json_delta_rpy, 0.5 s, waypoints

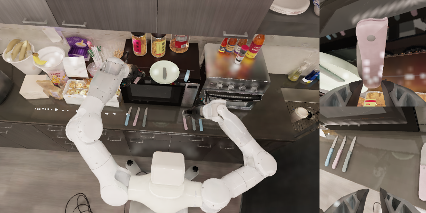R 455 -94 206, 27 55 -79, 26 -83 -49, 12. L 625 191 352, 57 -37 -73, 39 91 -16, 20. Camera -84 34 1216, 50 3 -87, 10 -100 2

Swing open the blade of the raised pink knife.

{"right": {"position": {"x": 14.8, "y": 101.5, "z": 53.4}, "rotation": {"roll": 17.3, "pitch": 2.2, "yaw": 5.8}}, "left": {"position": {"x": -90.8, "y": -85.7, "z": -84.9}, "rotation": {"roll": -19.3, "pitch": 2.8, "yaw": 20.6}, "grip": 0.00}}
